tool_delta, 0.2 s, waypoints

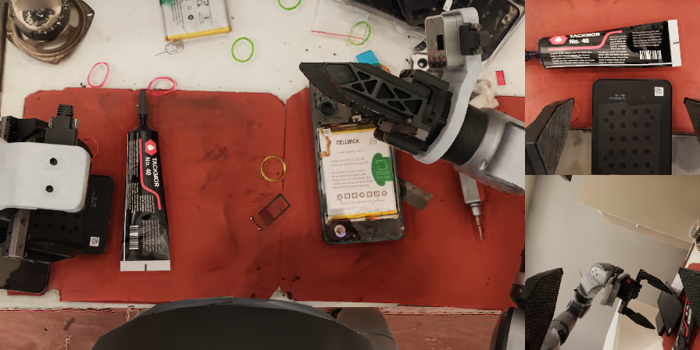R 47 544 186, -91 -25 34, -13 94 33, 82. L -160 644 99, 50 87 -5, -8 -1 -100, 81. Camera 695, 0 98 19, 100 0 0

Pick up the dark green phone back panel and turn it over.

R500500501500500500501 L500499499500500500501
